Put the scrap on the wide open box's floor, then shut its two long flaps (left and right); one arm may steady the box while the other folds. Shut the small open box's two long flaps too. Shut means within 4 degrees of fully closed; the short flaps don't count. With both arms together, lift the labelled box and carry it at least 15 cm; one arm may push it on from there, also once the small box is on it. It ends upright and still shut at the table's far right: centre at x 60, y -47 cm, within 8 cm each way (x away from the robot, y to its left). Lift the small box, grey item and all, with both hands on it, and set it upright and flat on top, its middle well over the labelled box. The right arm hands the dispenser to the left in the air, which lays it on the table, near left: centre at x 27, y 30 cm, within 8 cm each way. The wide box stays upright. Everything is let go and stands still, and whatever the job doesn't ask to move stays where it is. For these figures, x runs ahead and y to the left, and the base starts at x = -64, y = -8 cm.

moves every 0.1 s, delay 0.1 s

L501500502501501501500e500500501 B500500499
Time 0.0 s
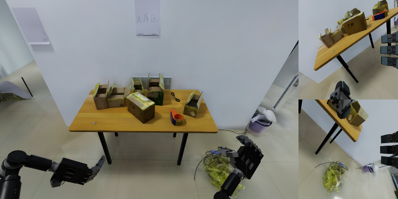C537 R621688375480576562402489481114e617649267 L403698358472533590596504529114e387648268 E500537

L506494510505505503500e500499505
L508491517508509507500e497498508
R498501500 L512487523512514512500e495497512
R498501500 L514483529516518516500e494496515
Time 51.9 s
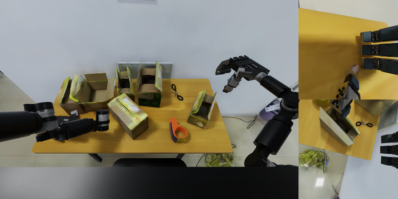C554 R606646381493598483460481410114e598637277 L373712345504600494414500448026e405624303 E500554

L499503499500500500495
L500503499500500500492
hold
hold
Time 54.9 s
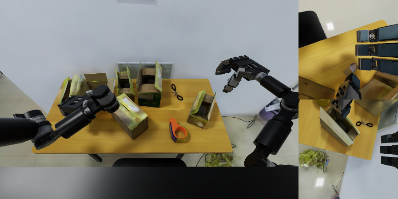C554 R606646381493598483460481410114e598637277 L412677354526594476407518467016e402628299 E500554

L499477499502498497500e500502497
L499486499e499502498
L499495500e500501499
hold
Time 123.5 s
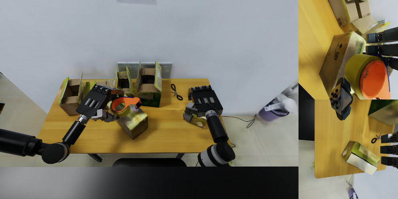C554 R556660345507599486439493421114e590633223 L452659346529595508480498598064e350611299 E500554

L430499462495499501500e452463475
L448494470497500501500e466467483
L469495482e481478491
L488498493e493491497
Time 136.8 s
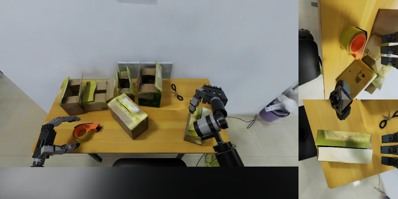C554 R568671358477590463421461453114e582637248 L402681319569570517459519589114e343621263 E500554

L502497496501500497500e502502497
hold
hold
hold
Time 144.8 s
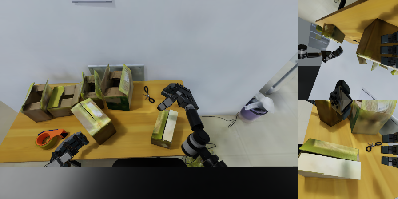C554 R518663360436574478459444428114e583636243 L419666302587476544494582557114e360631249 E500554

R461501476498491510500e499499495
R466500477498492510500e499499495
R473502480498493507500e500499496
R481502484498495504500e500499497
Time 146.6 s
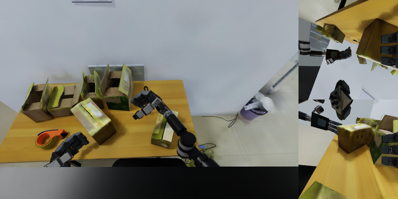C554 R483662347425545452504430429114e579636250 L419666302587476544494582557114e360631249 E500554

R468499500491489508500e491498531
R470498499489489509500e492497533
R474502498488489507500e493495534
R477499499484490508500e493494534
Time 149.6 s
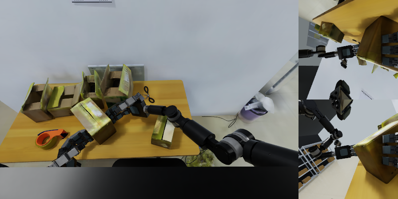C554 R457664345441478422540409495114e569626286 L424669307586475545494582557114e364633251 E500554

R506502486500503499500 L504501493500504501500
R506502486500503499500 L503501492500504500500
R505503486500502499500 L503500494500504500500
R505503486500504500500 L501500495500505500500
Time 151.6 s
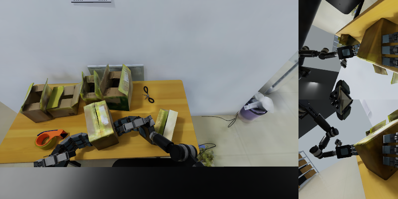C554 R466665324417478449536408482114e571630240 L418669301597476509515582555114e344621262 E500554

R505500509 L494500501
R500501507 L495500505
R497501511 L494500509
R497500511 L495500509
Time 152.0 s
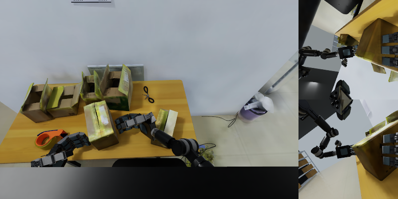C554 R466664328418478448536408482114e574632245 L415669301597476509515582555114e343620262 E500554

R497500509 L495500509
R496499509 L495500509
R497499509e502503514 L496500509
R497499508e503504513 L496500507
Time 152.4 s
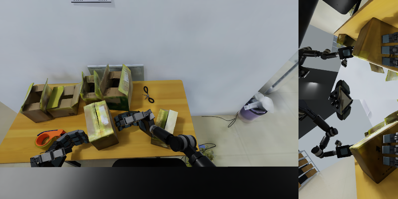C554 R465664332418477448537409482114e573633249 L413669305597477509514582555114e341618265 E500554

R498502507 L497500506
R498501507 L497500506
R497500506 L497500506
R497499505 L497500506
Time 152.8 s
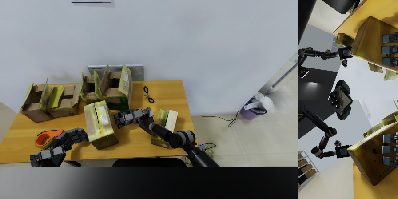C554 R464664335418478448536408482114e573633253 L411669308597477509514582555114e341617266 E500554

R498499505 L498500505
R498500505 L498500504
R499500503 L499500503
R499500503 L498500504
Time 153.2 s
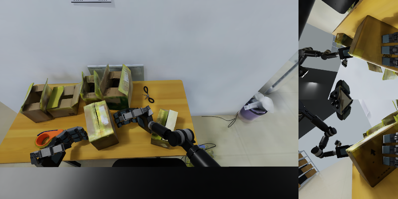C554 R463664337418478447536408482114e572633256 L410669310597477509514582555114e340616268 E500554

R499500503e504502508 L498500503
R499500503e504503508 L499500503
R499502502 L499500503
R499500503 L499500503
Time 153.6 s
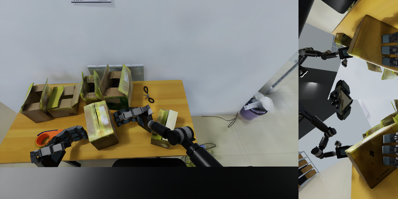C554 R463664338418477448536409482114e573634258 L410669311597477509514582555114e340616268 E500554

R499499502 L499501502
R499500502 L499500502
R499500502 L499500502
R499500502 L499500502
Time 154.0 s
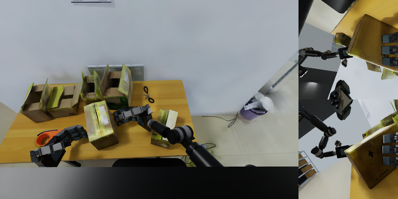C554 R462664339418478448536408482114e573634259 L409669312597477509514582555114e339615269 E500554

R499500502 L499500502
R499500502e504502507 L499500503
R499499503e504502508 L499500503
R500502502 L499500502
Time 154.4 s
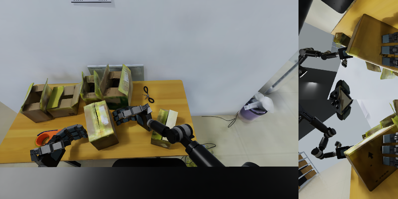C554 R462664340418477448537409482114e573634260 L409669313597477509514582555114e339615269 E500554

R499500502 L499500502
hold
hold
hold
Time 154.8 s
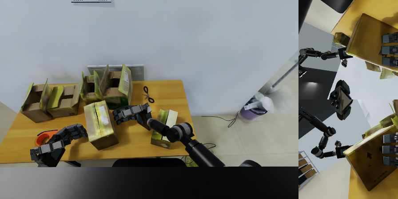C554 R462664341418478448536409482114e573634262 L409669313597477509514582555114e339615270 E500554

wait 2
R496500498 L504500503
R492501496500501500500 L507500506
R489500495 L509499507500502500500
R489499495500502500500 L509499506
R494499496 L505500504
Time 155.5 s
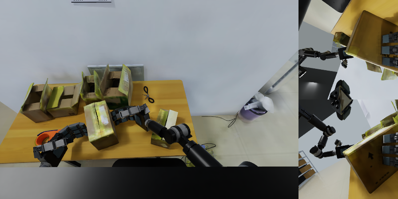C554 R459664340417478449536409481114e570632260 L411669316597477508515582555114e339615271 E500554

R494499496 L505500504500501500500
R493500496500501500500 L506500505
R493500497 L506500504500502500500
R496500498 L504500502
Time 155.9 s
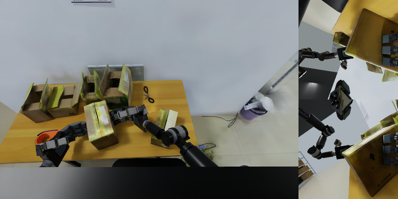C554 R457664339416478451535409480114e567630258 L413669318597477508515583554114e340615272 E500554

hold
R499494499 L502494500
R499488499 L502488500
R498489498 L501488500
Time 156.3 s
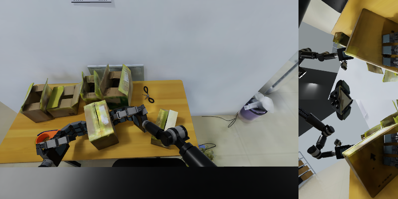C554 R456663339416479451535408480114e566630258 L413668318597478507515583554114e339614273 E500554

R498488498e504503500 L501488500
R499486499e505504501 L502486501
R499490499 L502488501
R499495499 L501494500
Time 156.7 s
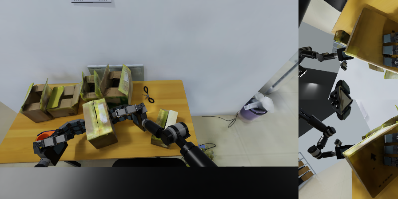C554 R456658339416478451535408480114e567630257 L413663318597478507515583554114e337612274 E500554

R499498499 L501498500
hold
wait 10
R505497498500501500500 L507497500
R510494498500502500500 L511494500500501499500
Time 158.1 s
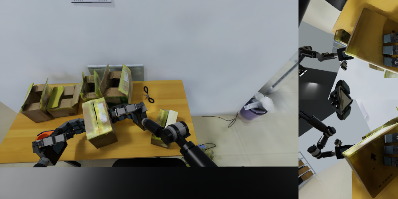C554 R456657339416479451535408480114e567630256 L414662318597478507515583554114e337611274 E500554

R511493497 L512492501500502499500
R511493497499502501500 L512492501
R511493498 L512493500500502500500
R511493497500501500500e513508498 L512493500
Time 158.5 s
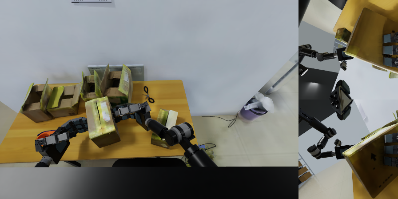C554 R461654338414479453534408479114e569631252 L418659319597477505516583554114e337612275 E500554

R512492498500502500500e515508499 L513492501500502500500
R512495497 L513492501500503500500
R511494497500501500500 L512492500
R511493497 L512492500
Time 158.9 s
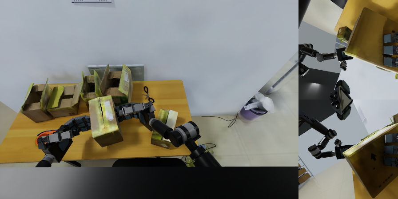C554 R466651337413479455534408478114e573633250 L423656319597478503517583553114e338612276 E500554

R511493497500502500500 L512492501500502499500
R511493498 L512492501
R511492497500502500500e513506499 L512492500500502499500
R512492497e515507500 L513492500
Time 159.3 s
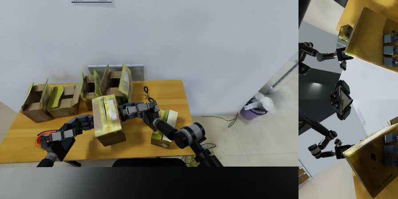C554 R471648336412479457533408477114e576634247 L427653319597477501519583553114e339612277 E500554

R511495497500501500500 L512493500500502500500
R511494498 L512493501e504501508
R511493498500501500500 L512493501500502500500e505502509
R512493498500502500500 L513491502501502499500
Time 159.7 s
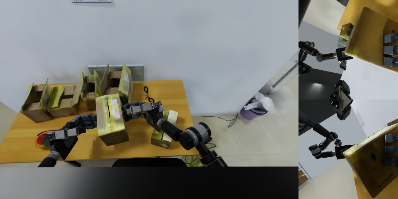C554 R476645336411479459533408477114e580636246 L432651320598478499519583552114e340613278 E500554

R512493497e511504498 L513492501500502499500
R510494497e512505500 L512493500500502499500
R511495498500501500500 L512493501500502500500
R512494498 L513493501
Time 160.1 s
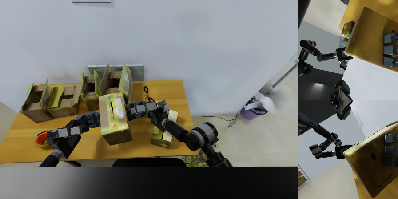C554 R481643335410479461532408476114e583637244 L437648320597478497521583552114e342614280 E500554

R512495498499502500500 L514493501500502499500
R512494498 L514493502e508502511
R511495498e511503500 L512494502500502500500e508502512
R511495499500501501500e512504501 L513493502
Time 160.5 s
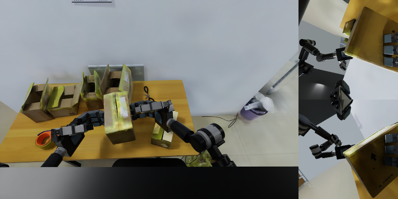C554 R486640335409479463531408476114e586637242 L442646321597478495522583551114e345616282 E500554

R512495499 L514494502500502499500
R513495499500502500500 L514494502
R513495499 L514494502500502500500
R511496499 L513494502
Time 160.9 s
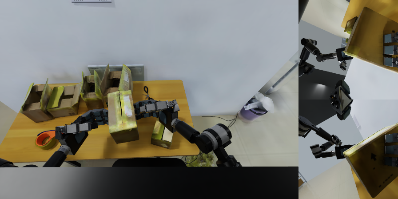C554 R491638335409479465531408475114e590638241 L447644322597478493523583550114e347617284 E500554

R511496499500501500500 L513495502500502499500e510502511
R512496500 L514495502e511502512
R513496500500501500500 L515495503501502499500
R514496500 L515495503
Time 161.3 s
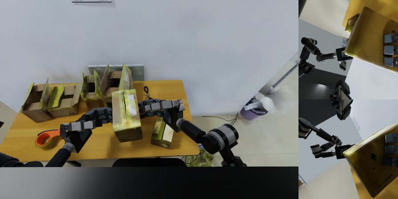C554 R497637335408479467530408474114e593638240 L452642323597478491524583550114e351618287 E500554

R512496499499501501500 L514495503500502500500
R512496501 L514496503
R512497501500501500500 L514496504
R513497501 L515496504500502499500e513501512
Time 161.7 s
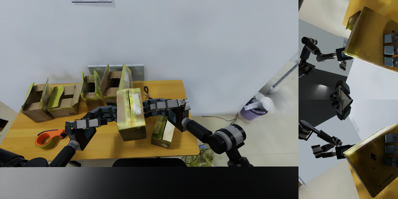C554 R502635335408479468530408474114e596638239 L458641325597478489525583550114e354620289 E500554

R513497501500501500500 L515496504e513500514
R511497501 L513496504
R510498502500501501500 L513496504500501500500
R511498504 L513496505
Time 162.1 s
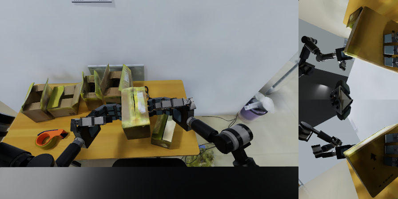C554 R508634336407479470529408473114e599639239 L463640327597478488525583549114e359621293 E500554

R512497504 L514496506500502499500
R512497505500501500500 L514497506e511499512
R510498504e502500499 L512497505e510498511
R509498504 L511497506
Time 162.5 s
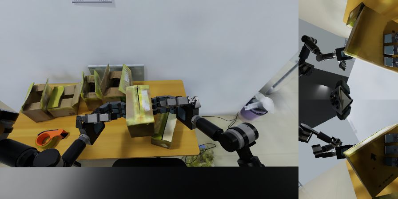C554 R513633339407479471529408473114e603639240 L468639329597477487526583549114e363621296 E500554

R510498506 L512498508
R510498507 L513498508500502500500
R510498507500501500500 L512497508
R508498505 L510498507
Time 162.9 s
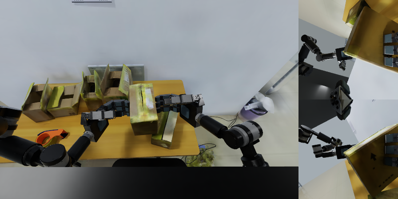C554 R517633341406479472529408473114e605640242 L472638333596478486527583548114e366621299 E500554

R508499506 L510498507
R509499509 L510499509e510496511
R509499510 L511499510e510495512
R508499509 L511498511
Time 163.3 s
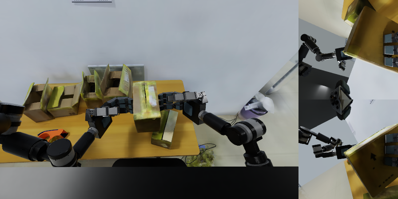C554 R521632345406479472529408472114e607640244 L476638337596477486527583548114e369620302 E500554

R507499508 L510498509
R507499509 L510499509
R508499510 L510499510
R508499510 L510499510
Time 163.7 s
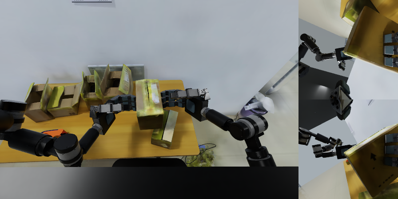C554 R524632349406479472529408472114e610641248 L479638341596477486527583548114e372620304 E500554

R508499510 L510499510
R508500510 L509499510
R507500510 L509499510
R507499510e501500507 L510499511
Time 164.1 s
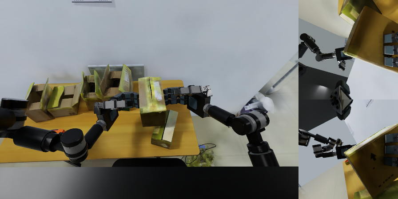C554 R528632353406479472529408473114e612641252 L483638345596477485527583548114e374619306 E500554

R508499510e501500507 L510499511
R508499511 L510499511
R507499510 L509499510
R508499510 L509499509500501499500
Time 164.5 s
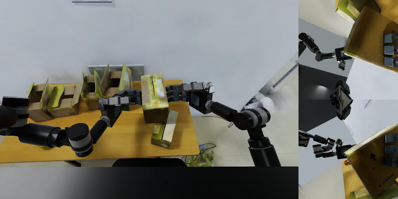C554 R531632358406479472529408472114e613641256 L486638350596477486527583548114e377619307 E500554

R508499510500501501500 L510499510
R508499511 L510499511
R508500511 L510498511
R507499510 L510499510
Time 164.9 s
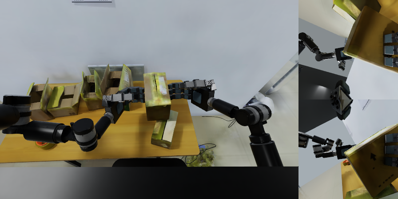C554 R535632362406479473529408472114e615641259 L490638355596477485527583548114e380618309 E500554

R508499510 L510499510
R508499510 L510499510
R508499510 L510498510
R508499510 L510499510501501500500
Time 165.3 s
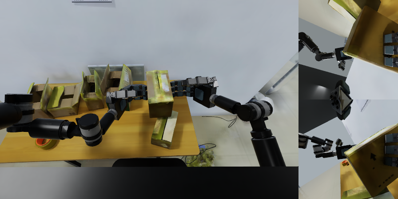C554 R538632367406479473529408472114e618641263 L493638360596477485527583548114e383618310 E500554

R507499510 L509499510
R507500510 L509499510
R508499511 L510498510
R509499511 L510499511
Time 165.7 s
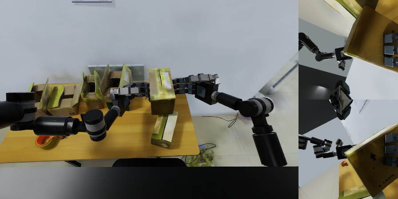C554 R542632371406478473529408472114e620640266 L496638364596477485527583548114e385617312 E500554

R508499511 L510499511
R507499510 L510499510
R508499510 L509499509
R508499510 L510499510
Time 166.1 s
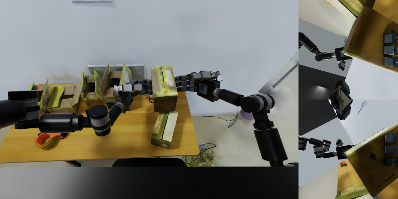C554 R545632376406478473529408472114e622639270 L500638369596477485528583549114e389616313 E500554

R508499511 L510499511
R508499511 L510499510
R508499510 L510498509
R508499510 L509499510
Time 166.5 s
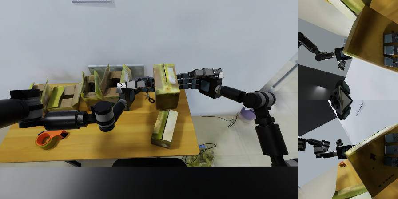C554 R549632381406478473529409472114e623638274 L503638374596477485528583549114e392616314 E500554

R508499511 L510499511
R508499511 L510499510
R508499511 L510499510
R508500510 L509499510
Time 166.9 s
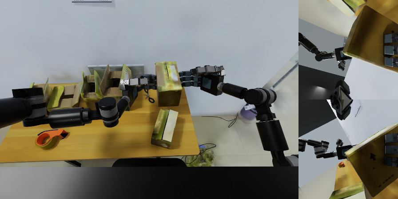C554 R552632385406478473529409472114e625637277 L507638379596477484528583549114e396615315 E500554

R507501510 L509500510
R507503510 L510502510500501500500
R508504510 L510503510
R508503511 L510503510
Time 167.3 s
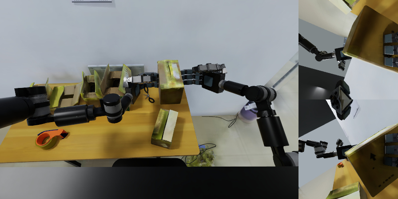C554 R555633390406478473529409472114e626636280 L510639383596478484528583549114e400614315 E500554

R505502508e497499504 L507502506
R504505506e496500502 L506505505
R504508507 L506509506
R505509507 L507510506
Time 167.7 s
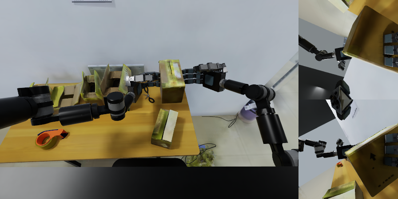C554 R558635393406478473529409472114e626636282 L512641387596477484528583548114e404614315 E500554

R505510507 L507510507
R503508506 L506508505
R502509504 L505509503
R502511503 L505511503
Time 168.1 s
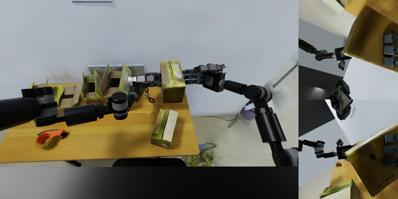C554 R560639396406478473529409472114e626636283 L514645390596477484528583548114e408614314 E500554

R503513503 L505512503
R502513504 L505513502
R502511503 L504511502
R501511501 L503511500
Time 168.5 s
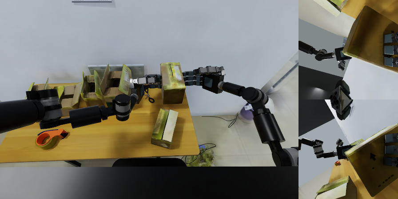C554 R561644398406478473529409472114e626636283 L515651391596477484528583548114e412615312 E500554

R500513500 L503513499
R500513500 L503514499
R500513500 L503513499
R500512500 L502512499
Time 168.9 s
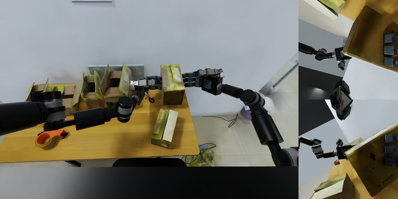C554 R561649398406478473529409472114e625636283 L516656392596477484528583549114e416616310 E500554

R499512500 L502512499
R499514499 L502514498
R499514499 L503514498
R500514499 L503514498
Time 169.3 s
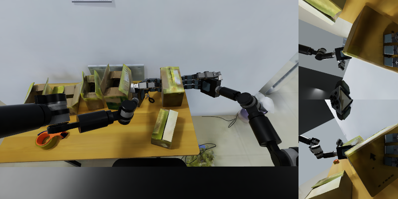C554 R561655398406478473529409472114e625636283 L516661392596477484528583549114e420616308 E500554

R500509499 L503510498
R499509500 L503509498
R499512500 L502512498
R500512500 L502513498
